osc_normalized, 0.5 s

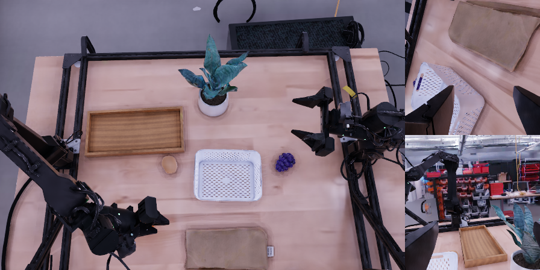R 34 -212 237, 16 97 16, 99 -15 -7, 80. L -218 140 155, -10 -75 -65, -35 64 -68, 45. Camera -278 22 1003, 33 0 -94, -2 -100 -1

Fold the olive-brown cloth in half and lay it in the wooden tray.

[0.000, 0.000, 0.000, 0.000, 0.000, 0.000, -1.00, -0.248, -0.072, -0.173, 0.149, -0.307, -0.191, -0.13]
